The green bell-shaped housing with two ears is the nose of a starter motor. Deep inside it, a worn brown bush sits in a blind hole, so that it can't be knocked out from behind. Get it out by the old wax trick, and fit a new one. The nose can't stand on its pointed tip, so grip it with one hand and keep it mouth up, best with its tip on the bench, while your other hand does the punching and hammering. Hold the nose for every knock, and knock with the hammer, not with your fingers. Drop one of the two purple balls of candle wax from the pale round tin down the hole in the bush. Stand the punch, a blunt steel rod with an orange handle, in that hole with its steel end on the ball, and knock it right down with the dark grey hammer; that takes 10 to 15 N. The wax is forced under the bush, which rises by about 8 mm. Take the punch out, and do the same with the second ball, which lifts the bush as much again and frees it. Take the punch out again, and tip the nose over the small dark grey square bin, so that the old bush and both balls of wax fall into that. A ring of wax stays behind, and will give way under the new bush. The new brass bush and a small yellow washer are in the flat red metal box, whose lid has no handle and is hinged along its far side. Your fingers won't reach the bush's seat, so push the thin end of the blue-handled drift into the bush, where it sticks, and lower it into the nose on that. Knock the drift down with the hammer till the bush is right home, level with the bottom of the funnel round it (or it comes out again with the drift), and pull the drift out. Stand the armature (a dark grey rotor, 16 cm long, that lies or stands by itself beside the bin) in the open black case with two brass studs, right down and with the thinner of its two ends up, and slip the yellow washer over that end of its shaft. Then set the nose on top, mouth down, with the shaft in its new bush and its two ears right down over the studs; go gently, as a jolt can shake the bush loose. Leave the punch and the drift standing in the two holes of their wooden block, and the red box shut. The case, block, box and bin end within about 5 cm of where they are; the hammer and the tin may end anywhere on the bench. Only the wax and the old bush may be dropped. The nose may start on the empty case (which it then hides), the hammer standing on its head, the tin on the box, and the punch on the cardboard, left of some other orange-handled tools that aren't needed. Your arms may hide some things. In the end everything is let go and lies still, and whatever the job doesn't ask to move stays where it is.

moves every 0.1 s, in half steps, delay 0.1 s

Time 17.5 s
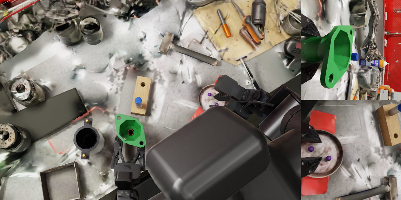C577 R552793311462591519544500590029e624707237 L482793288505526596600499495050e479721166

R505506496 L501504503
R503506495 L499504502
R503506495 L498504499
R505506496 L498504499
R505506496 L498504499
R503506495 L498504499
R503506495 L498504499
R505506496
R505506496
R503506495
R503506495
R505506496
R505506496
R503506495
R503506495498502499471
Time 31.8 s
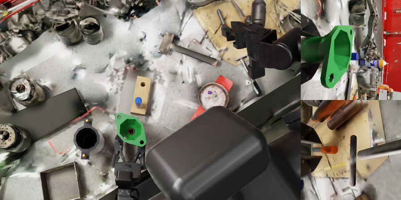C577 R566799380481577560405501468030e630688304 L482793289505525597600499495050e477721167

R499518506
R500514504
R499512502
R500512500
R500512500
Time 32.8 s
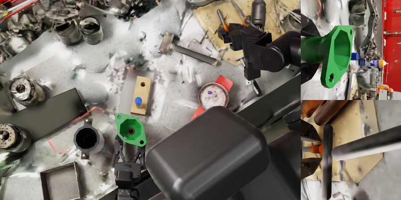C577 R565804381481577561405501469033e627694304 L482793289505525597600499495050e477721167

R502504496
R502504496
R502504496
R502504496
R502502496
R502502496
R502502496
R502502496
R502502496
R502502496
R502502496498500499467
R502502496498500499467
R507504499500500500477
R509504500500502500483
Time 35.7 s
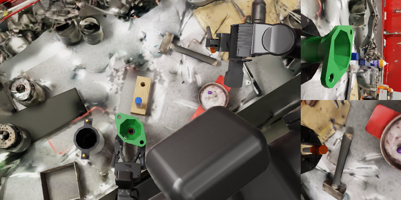C577 R547782357480592534402478502018e631684306 L482793289505525597600499495050e477721167

R458462468485514510490
R459462471485514510490
R455460465483516511490
R457462470485514510490e497516494
R456462468484514512490e496520491
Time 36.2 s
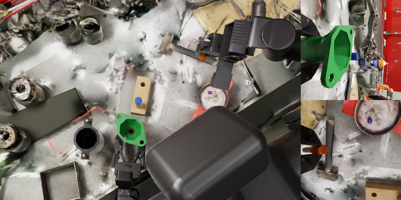C577 R537774346477595521406473519018e631685306 L482793289505525597600499495050e477721167

R454460462482518513490
R459464467485516510490
R457464466484514512490
R454462462482516513490
R460466469485516510490
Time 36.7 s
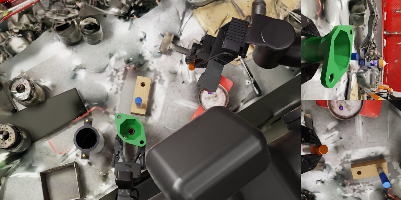C577 R527766335470595508413469538018e629691304 L482793289505525597600499495050e477721167

R457466466484516512490
R455464458482516513490
R460466465485514510490
R460468465483516511490
R454466459480518512490
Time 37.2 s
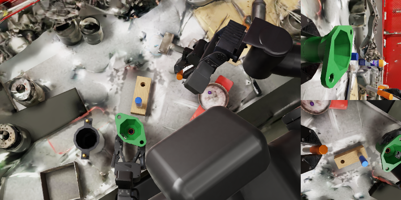C577 R518759324463593497422470555018e626698301 L482793289505525597600499495050e477721167

R462470466485514510490
R459472462484514512490
R456472456480518512490
R461476463483514511490
R460478460483514511490
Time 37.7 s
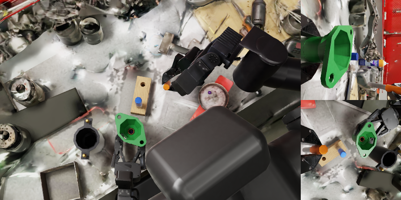C577 R508754313453588488433474570018e620707297 L482793289505525597600499495050e477721167

R456478456480518512490
R460480460484514512490
R461484463483514511490
R455486458480518512490
R461488463484514509490
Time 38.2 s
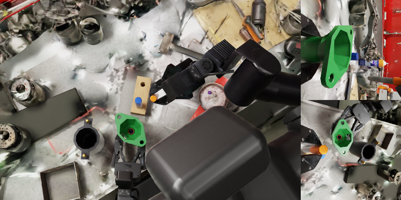C577 R498750302443580480447483583018e614715290 L482793289505525597600499495050e477721167

R463492460483514511490
R456492456479520514490
R466496462482514508490
R464498461482514508490
R455502458480520512490e471530426
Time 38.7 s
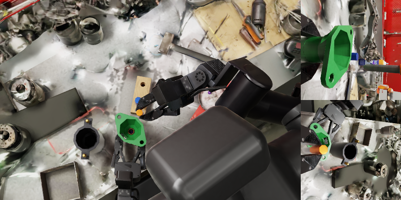C577 R488749292434571477460493591018e608723279 L482793289505525597600499495050e477721167

R464504461481514510490
R481524476488508505490
R489536494495506504490
R494538494495506502490
R497522501
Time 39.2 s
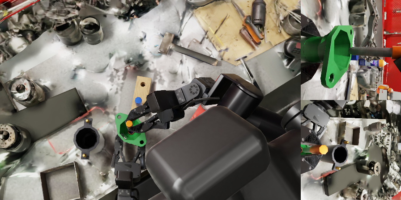C577 R483756285428565475467500594018e605726267 L482793289505525597600499495050e477721167

R498516504
R499518506
R501520507
R501516507
R500512509
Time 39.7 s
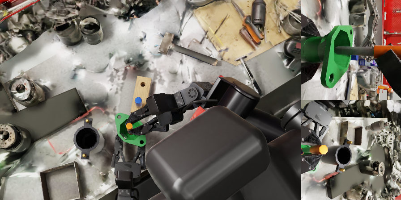C577 R483760285428565475467501594018e606726265 L482793289505525597600499495050e477721167

R498510508
R498510508
R499510506
R501508507
R500502509
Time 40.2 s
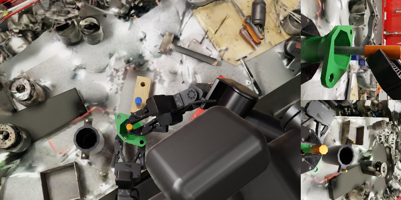C577 R482763285428565475467501594018e606725264 L482793289505525597600499495050e477721167

R500500509
R498498508
R498498508
R500498509
R500498509
R498498508
R498498508
R498498508
R498496508
R498496508
R499498506
R499498506
R500502509
R502508510
R502508510
R502508508
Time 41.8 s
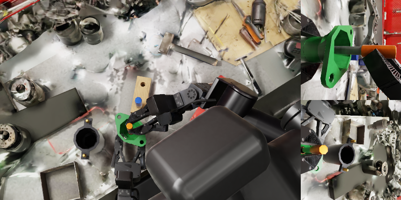C577 R482765285428565475468501595018e606725264 L482793289505525597600499495050e477721167

R502510505
R502512505
R500512504
R500512504
R500512504
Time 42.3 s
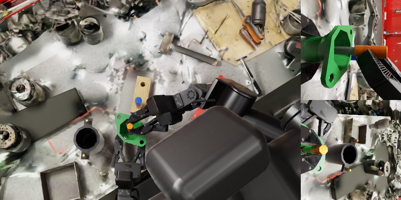C577 R483768286428565475468500595018e606725264 L482793289505525597600499495050e477721167

R500512504
R500508504
R500502504
R500498504
R500498504
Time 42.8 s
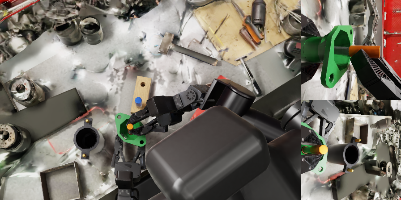C577 R482769286428565475468501595018e606725264 L482793289505525597600499495050e477721167

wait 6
R499498502498500499533
R499498502498500499533
R500498500500500500528
R501500498500500500511
R526476507
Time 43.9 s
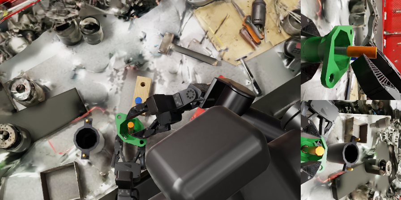C577 R482769286428565475468501595049e607725264 L482793289505525597600499495050e477721167

R550454517
R545472542499504497500
R534500559498508495500
R526510562498510495500
R523516564498510495500
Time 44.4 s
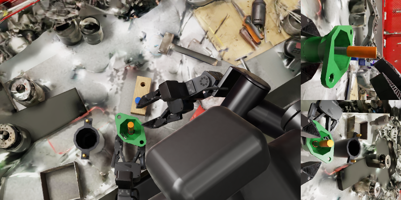C577 R491763295428565477471503596049e610723265 L482793289505525597600499495050e477721167

R522522566498512495500
R521524568498514495500
R520526565498514495500
R520528565498514495500
R521526563498514495500
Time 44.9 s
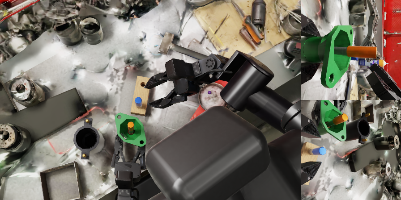C577 R497769313429568485484505599049e609724268 L482793289505525597600499495050e477721167

R523526564498516495500
R523528564500518496500
R521530563500516496500
R522530561500516496500
R524530565501518494500
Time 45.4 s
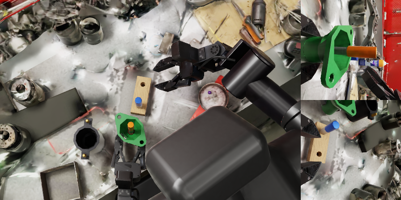C577 R503776330430571495499506600049e606725271 L482793289505525597600499495050e477721167

R524530558501516494500
R524530561500516496500
R526532562500518496500
R526532562503518495500
R526532557503518495500
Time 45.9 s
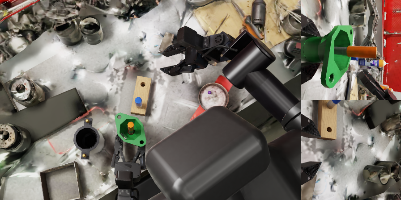C577 R509784346434574507515504599049e603726273 L482793289505525597600499495050e477721167

R528534558502518496500
R524532553502516496500
R516520534500510496500
R511516526501508498500
R514518528501510498500
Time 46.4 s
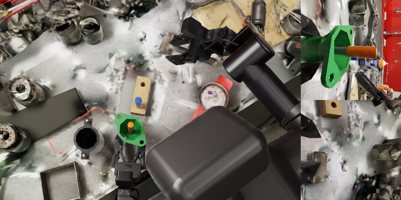C577 R514790357437576516527502596049e600727275 L482793289505525597600499495050e477721167

R515518524499508497500
R509512521501506498500
R508512518501506498500
R507510513e506496510
R507508513501504498500e508496511
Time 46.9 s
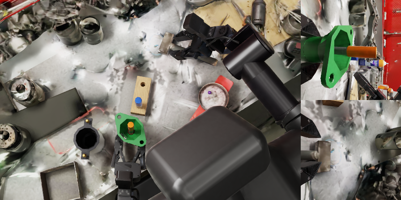C577 R517793362439576520533501595049e599727276 L482793289505525597600499495050e477721167

R508508511
R506510506499502497500
R505508507
R503508506500502500500
R503506504
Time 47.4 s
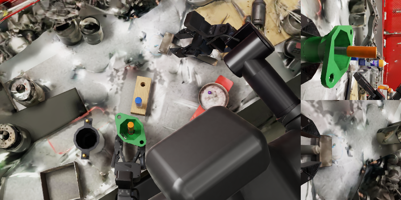C577 R518795365440577522535500594049e599727277 L482793289505525597600499495050e477721167

hold
hold
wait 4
R500514496
R501526494500496500500
R503530490
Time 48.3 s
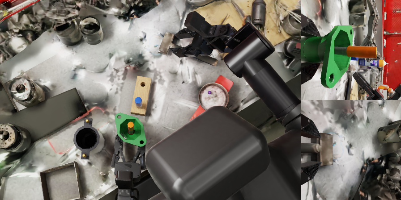C577 R518797364440577522534500594049e599727277 L482793289505525597600499495050e477721167

R504524493499496497500
R501512498
R502508501
R503510504
R504514502
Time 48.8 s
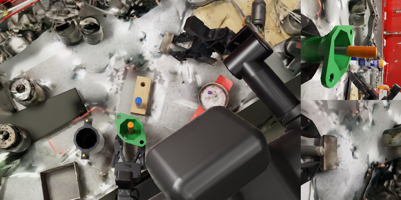C577 R519802364440577520533500595049e598727278 L482793289505525597600499495050e477721167

R502512501
R500512500
R500510500
R500506500
Re508496506
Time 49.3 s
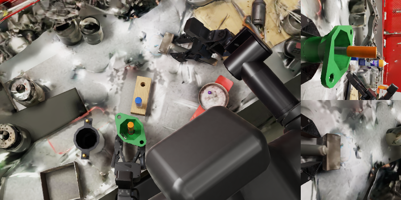C577 R519804364440577520533500595049e598727278 L482793289505525597600499495050e477721167

Re508496506
hold
hold
hold
R499500502500500500460
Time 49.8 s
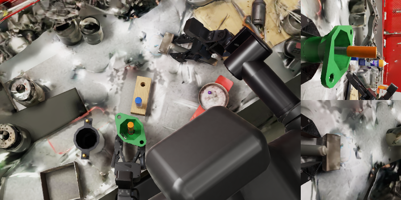C577 R519804364440577520532500595049e599727279 L482793289505525597600499495050e477721167

R500500500500500500460
R502502501500500500461
R504504497500500500477
R504504497500500500477
R504504497498500499477
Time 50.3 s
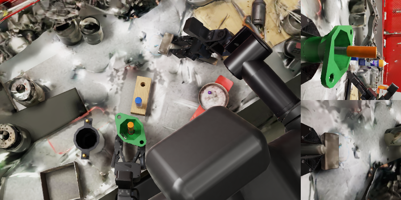C577 R518803364439577521532500595024e600726278 L482793289505525597600499495050e477721167

R500468491504498497490
R498432483509496496490
R481420472523488499490
R473428465534482500490
R476446451533480497490
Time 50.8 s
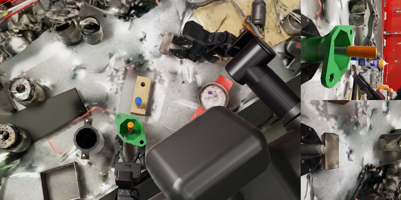C577 R517792359441576528526486595024e605725273 L482793289505525597600499495050e477721167

R475448448533480497490
R473446452534480500490
R474448450532480499490
R476450451534480500490
R473448452535480503490
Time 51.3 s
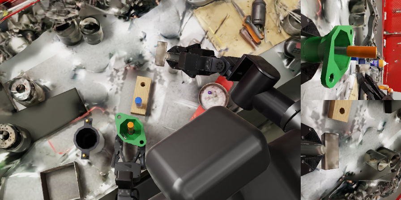C577 R512781347438568539510457590023e615720264 L482793289505525597600499495050e477721167

R474450450532480504490
R475452448532482504490
R474452450534482504490
R474452447534480504490
R474452447533480506490
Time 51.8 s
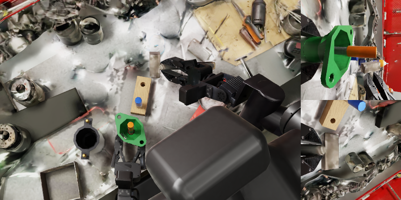C577 R507770334430554547497432574023e624714259 L482793289505525597600499495050e477721167

R473452449532480508490
R474452447530478507490
R474452447532478508490
R472452446533480511490
R473454445531480510490
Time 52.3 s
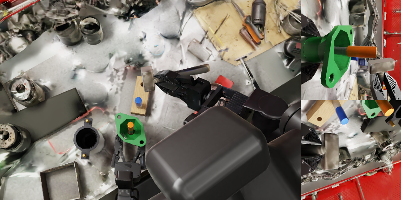C577 R501760321419536546490414550023e629709259 L482793289505525597600499495050e477721167

R473458445529478509490
R473458445530478512490
R474458443529478513490
R472458442527478512490
R470456441529478513490
